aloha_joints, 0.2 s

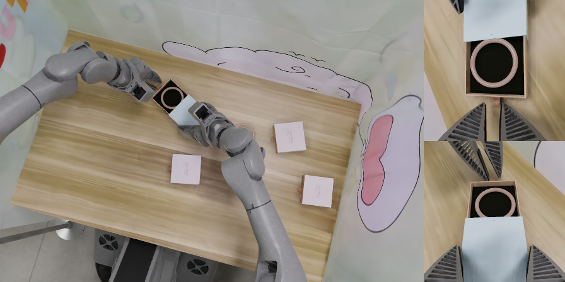R joints -28 -38 -50 -90 23 -53 40, 597 -56 38, 27 50 -82, 87 -50 -2, 94. L joints -14 22 119 -49 -21 -10 -45, 671 86 37, 21 -28 -94, -83 46 -32, 19. Camera 388 -177 1198, 13 4 -99, 25 -97 0
[-0.247, 0.384, 2.069, -0.853, -0.363, -0.172, -0.793, 0.16, -0.495, -0.670, -0.878, -1.567, 0.406, -0.919, 0.697, 0.78]

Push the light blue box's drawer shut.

[-0.269, 0.404, 2.077, -0.977, -0.369, -0.077, -0.759, 0.16, -0.495, -0.670, -0.878, -1.567, 0.406, -0.919, 0.697, 0.76]
